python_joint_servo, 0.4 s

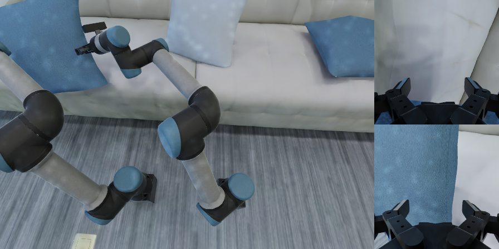R joints -140 -54 57 -147 -67 7, 533 490 587, 32 78 -54, 77 -55 -34, 85. L joints -126 -57 51 -107 -129 -55, 483 876 569, 68 -13 -72, 73 23 65, 85. Camera -156 -19 1214, 46 3 -89, 6 -100 0
right.servo_j([-2.449, -0.945, 1.000, -2.562, -1.161, 0.129])
right.gripper.move(0.085)
left.servo_j([-2.200, -0.986, 0.891, -1.868, -2.243, -0.953])
left.gripper.move(0.085)

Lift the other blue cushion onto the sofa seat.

right.servo_j([-2.532, -0.696, 0.655, -2.443, -1.085, 0.072])
left.servo_j([-2.314, -0.797, 0.678, -1.921, -2.203, -1.082])
